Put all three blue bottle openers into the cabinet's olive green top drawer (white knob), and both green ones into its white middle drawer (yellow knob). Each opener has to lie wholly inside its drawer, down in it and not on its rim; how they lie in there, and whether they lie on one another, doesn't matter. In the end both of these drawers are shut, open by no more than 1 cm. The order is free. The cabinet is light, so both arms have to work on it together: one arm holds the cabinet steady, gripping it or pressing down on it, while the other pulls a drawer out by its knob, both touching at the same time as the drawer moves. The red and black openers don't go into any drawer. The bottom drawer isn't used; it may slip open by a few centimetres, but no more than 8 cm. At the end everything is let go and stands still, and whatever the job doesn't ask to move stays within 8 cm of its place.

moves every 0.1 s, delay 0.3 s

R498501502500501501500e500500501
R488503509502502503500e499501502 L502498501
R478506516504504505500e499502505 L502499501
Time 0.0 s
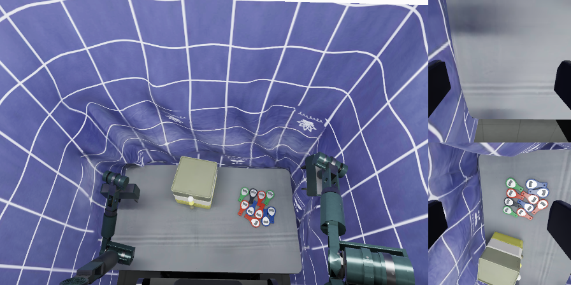C559 R602740348498596528496528404080e569630261 L401801343500600496600500499080e395784282

R468508523505507508500e499503508 L502499501
R458510528506510511500e499504511 L502499501
R450511531506513514500e499505513 L502499501
R443511533506516518500e499507516
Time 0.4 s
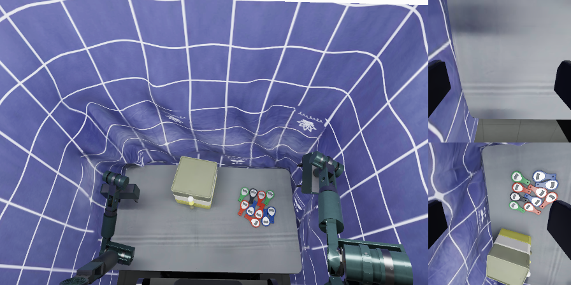C559 R596742353494595532488531406080e569630263 L401801343500600496600500499080e394784282

R438511534505518521500e499508518
R434511533504521524500e499509519
R432511531502524527500e500510520
R432510527499527529500e500511521
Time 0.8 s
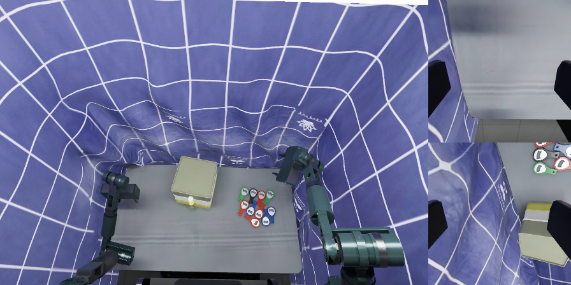C559 R575746369481587545457534416080e570632269 L401801343500600496600500499080e394784282

R433509524496529531500e500512522
R437509520493531533500e501514522
R442511515490534534500e501515523
R447514509487535534500e501516522
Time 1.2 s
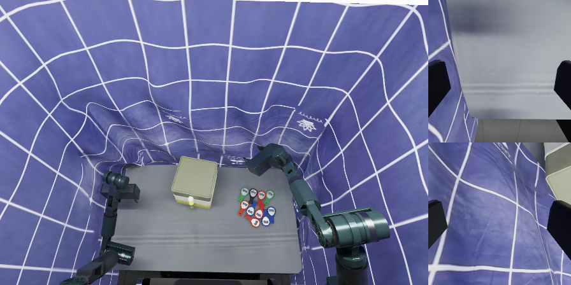C559 R547749384468574559417508445080e570637278 L401801343500600496600500499080e395784282

R452517503484536534500e501517522
R457519497481537533500e502517522
R461522490479537532500e502518521
R466525484476537530500e501519520
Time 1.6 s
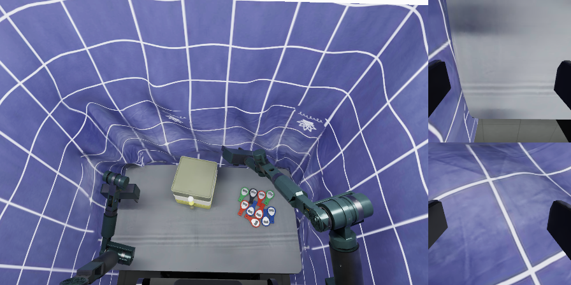C559 R525754392467566568411455499080e571643288 L401801343500600496600500499080e395784282

R465526477474537529500e502519519
R468525471474535526500e502519518
R469523467473533523500e502518516
R470520464473530520500e502518515
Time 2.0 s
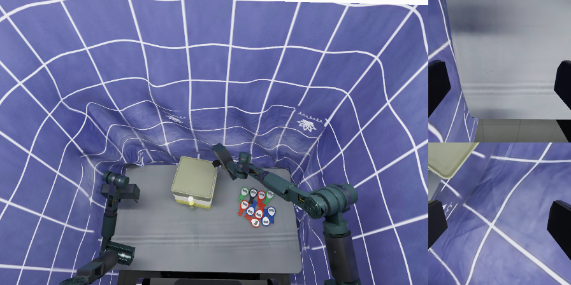C559 R510764388473572564460432561080e573651297 L401801343500600496600500499080e395784282

R472516463474528516500e502517513
R473512463475525514500e501516512
R474508466478521512500e502514510
R478504470481517509500e501512508
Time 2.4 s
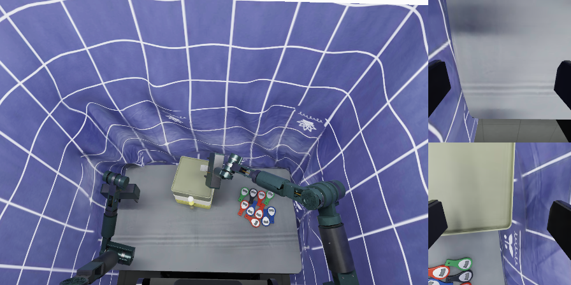C559 R499774374475586545521460589080e574658304 L401801343500600496600500499080e395784282

R482501475484513507500e501509506
R486500481489509505500e500507504
R491500489494504503500e500504502
R495499495e499502501
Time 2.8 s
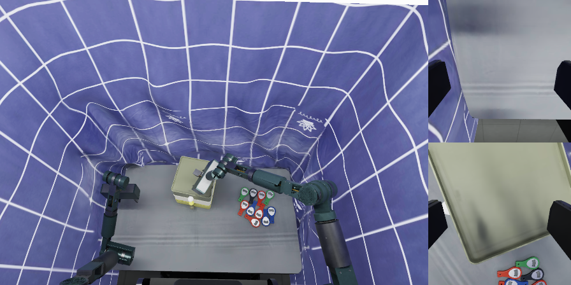C559 R489777361471592525554494584080e575664308 L401801343500600496600500499080e395784282

R497499498
R497499498
R497499498
R497499498
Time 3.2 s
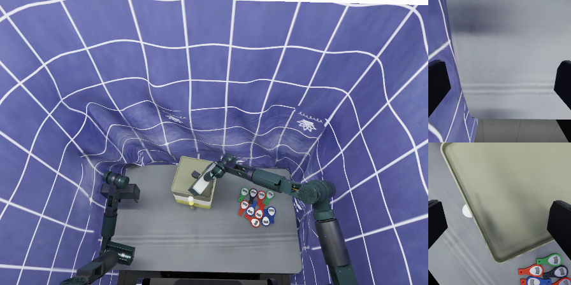C559 R487777357468593520560503580080e576666309 L401801343500600496600500499080e395784282

R498499499
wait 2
R504506502498500497482 L507510502504501503500
R508512505497500494482 L514519503507501507500
R509515506496501493470 L524532502510503511493
R511518507495501492473 L531541503514504514493
R512519508495500492467 L537541498514504516493
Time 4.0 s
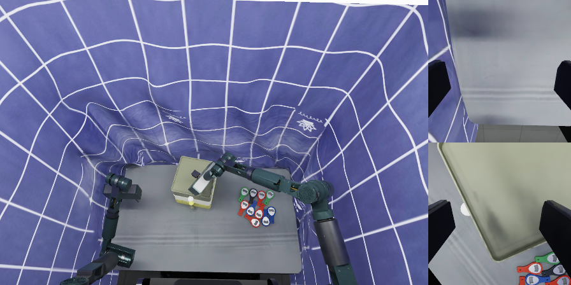C559 R488778358471594518560503580065e575668309 L403804345496600501600504499080e395785279

R511519507495500492473e492526507 L540537496514504516494
R507516505497500494480e493523506 L543531493516505510493e508512464
R503513502497500496485 L544526490517505505494e505510461
R502509501 L546521486518505498493
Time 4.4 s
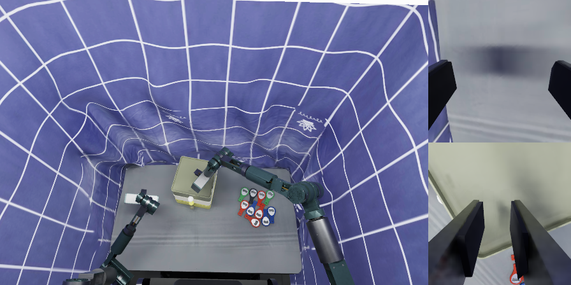C559 R494786361483598511560501580017e570675311 L417819346476594525597525498071e395792265

R500506501 L547516484519506492495
R501506500 L547510480519505491494
R501506500 L549507478520505492494
R500505500 L551504478519506492493e507500454
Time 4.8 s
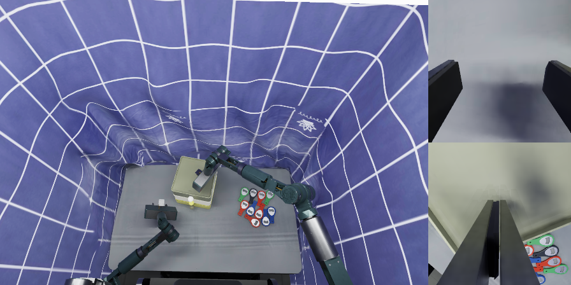C559 R495791362489599507561501579000e568682313 L437828343477582553596528499062e396795249

R500505500e505507504 L552502477518506492495e514499455
R500506500e505508505 L546498483518504492494
R498506498 L540492490519505492494
R500506499 L527487499520504494494e503498485
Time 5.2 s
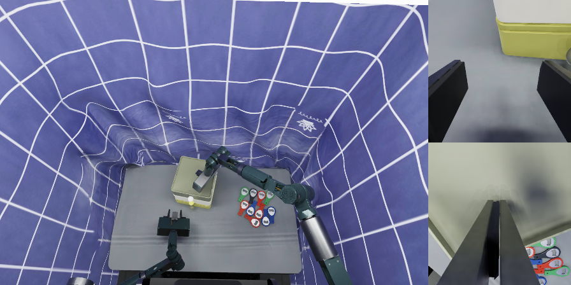C559 R496793362489599507560501580000e568684313 L459829335493563578599513498053e394796232

R500505500 L515486505520502496500e506498486
R500503500 L506491505514500497500
L502494505509500499500
L501496503505501499500e503499495
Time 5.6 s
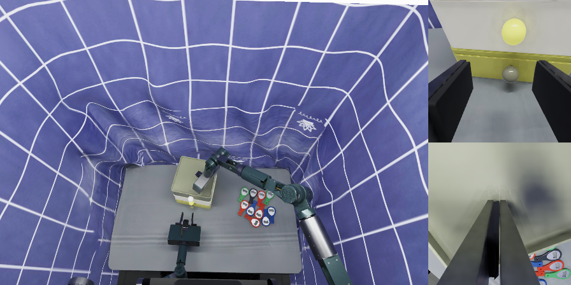C559 R495796362489599507560501580000e568686314 L474823332505536593600502494045e395795224

Re504503502 Le504499491
Re504503502 L499502499
hold
hold
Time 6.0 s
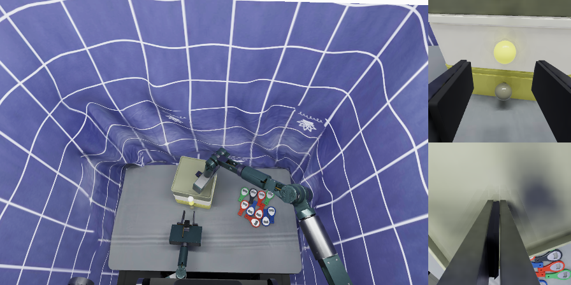C559 R496796362489599507560501580000e568687315 L476821333507524597600501493045e396795223

hold
hold
hold
hold
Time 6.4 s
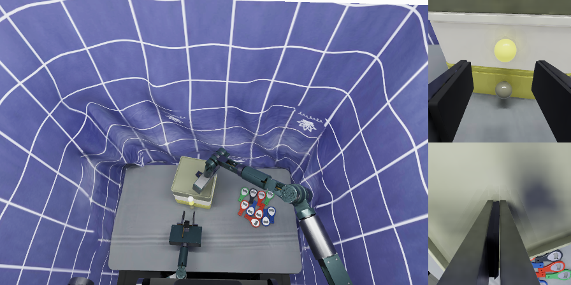C559 R495796362489599507560501580000e569687315 L476821333507524597600501493045e396795223

hold
R500501500
hold
hold
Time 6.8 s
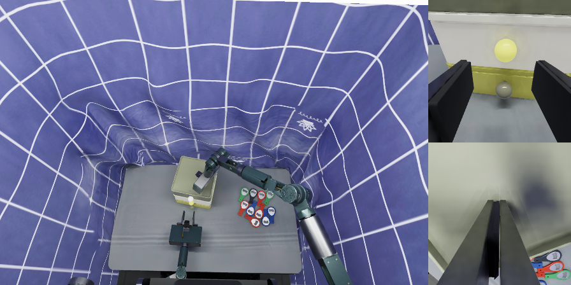C559 R495797362489599507560501580000e569688315 L476821333507524597600501493045e396795223

hold
hold
hold
R500502500
R500502500
R500501500
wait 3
R500501500 L501500511
L503501521
L503501526e517502507
L503502526500499501500e518502507
L501502520
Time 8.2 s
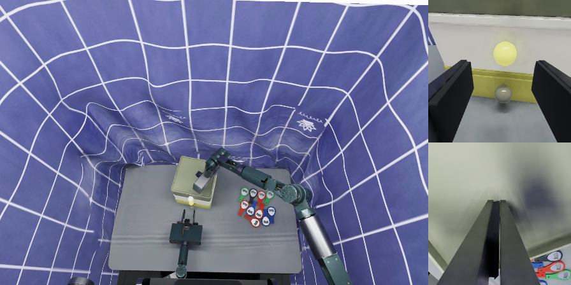C559 R495797362489599507560501580000e569688315 L476821336507524597600500493044e397795224

L501501516
L500501508500500500460
L500499502500500500460
L500500500500500500476
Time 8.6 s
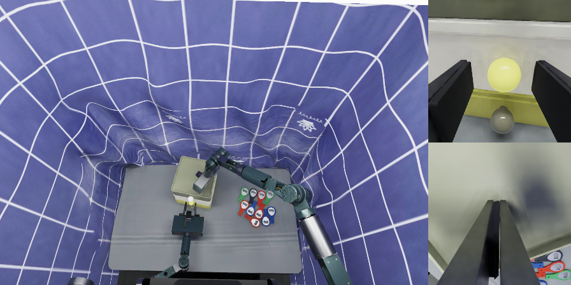C559 R495797362489599507560501580000e569688315 L478822346506524597600501494044e403796228

L500500500500500500475
R500501500 L500500500500500500475
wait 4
L499500494
R499500500 L499500488
L497501480
L496501473
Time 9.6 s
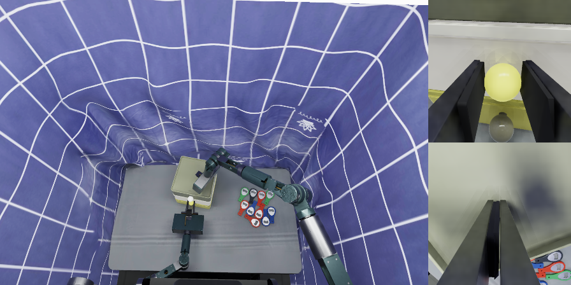C559 R495797362489599507560501580000e569688315 L478822347506524597600501494026e403796228

L496501469
L495502468e494493470
L495502468e495492468
L495502468
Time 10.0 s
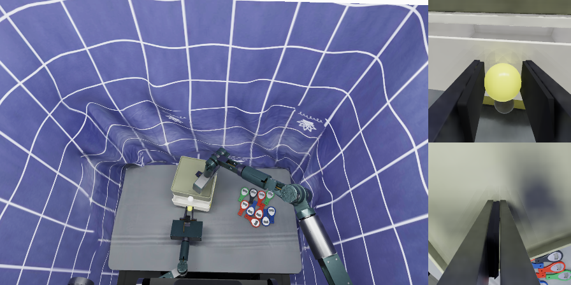C559 R495797362488599507560502580000e569688315 L476822338506524597600501494026e400795222

L495501468
L495501467
R500501500 L496502468e493489473
L496502470e495488472
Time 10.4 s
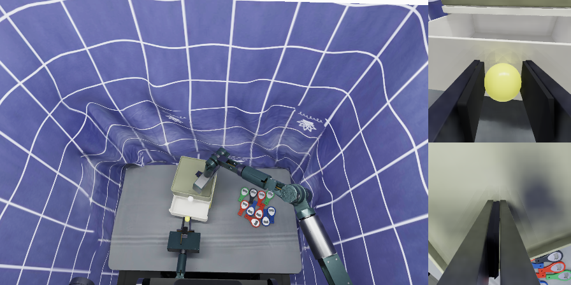C559 R495797362488599507560502580000e569688315 L473822324505524597600501494026e396792211

L496502475
L498501482
L499500491
L500500497e501496493
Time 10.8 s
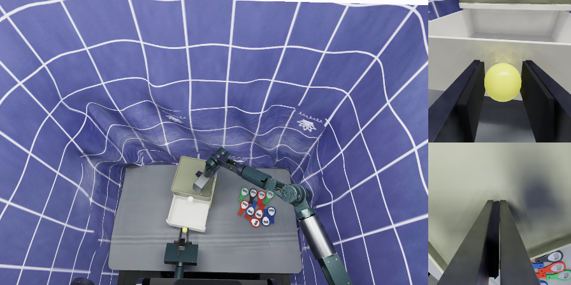C559 R495797362488599507560502580000e569688315 L471822311505524597600501494026e393788202

Le502497494
hold
hold
hold
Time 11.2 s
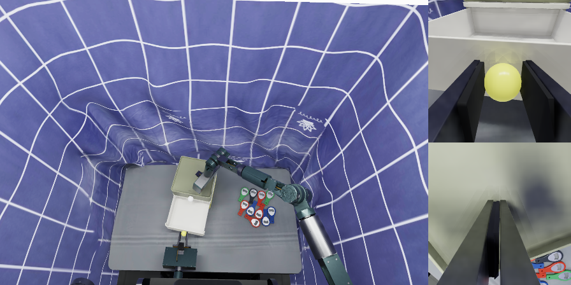C559 R495797362488599507561502579000e569688315 L470822308506524597600501494026e392787199

R505483499500501500514
R509466499500503500508
R526461498499509499528
R542462494497515498529
R543466495498515498533
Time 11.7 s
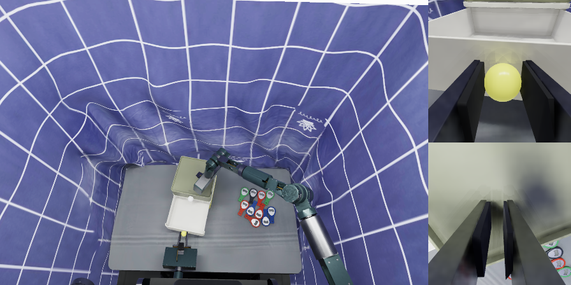C559 R497793361489599506561501579008e571685315 L470822308506524597600501494026e392786199

R538470496498513498524
R521484499499507499505e519488498
R505496502e507499501
hold
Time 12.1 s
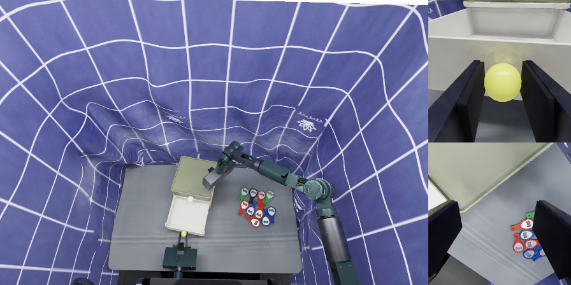C559 R512778358492600504576503565059e582670313 L470822308506524597600501494026e392786199

hold
hold
R500502499e500501500
R502507497498502500500e499502501
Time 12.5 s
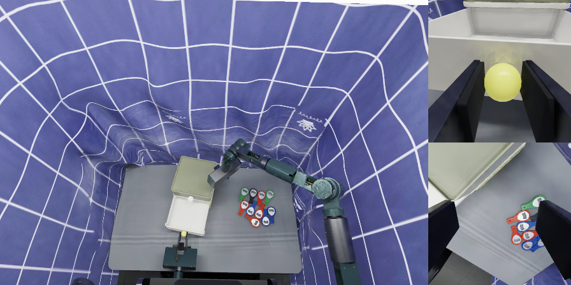C559 R516775358494600505579502562061e586667312 L470822308506524597600501494026e392786199

R505515494495505500500e498504501
R508522491494507500500e498506502
R512528489493508500500e498507503
R515533488492511500500e497509503
R518536489492513499500e496511503
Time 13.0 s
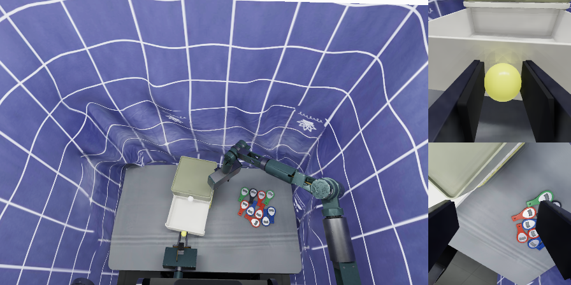C559 R517779356493600500582506557061e586669313 L470822308506524597600501494026e392786199

R521539489491515498500e495513504
R524541491491517498500e495514504
R527541493492519498500e496515504
R531541496494521498500e496515504
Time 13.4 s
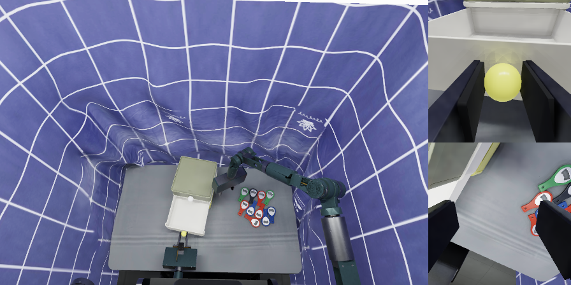C559 R523794351491599489591513540061e585673314 L470822308506524597600501494026e392786199

R535542500495521497500e496516503
R539541504496522495500e496518504
R542539508498522495500e497518503
R545536511500522495500e497517503
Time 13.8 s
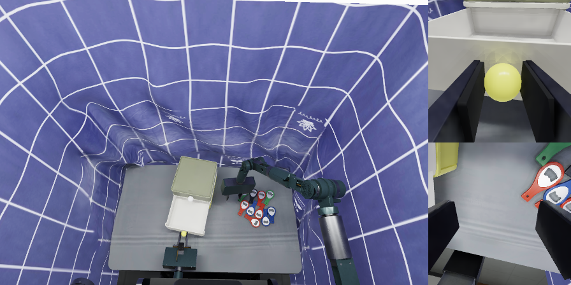C559 R534811348488597481599514509061e583679316 L470822308506524597600501494026e392786199

R549533514501522494500e498516502
R550529516502521494500e498516502
R551525518504520494500e498515502
R551521519505518493500e499514501
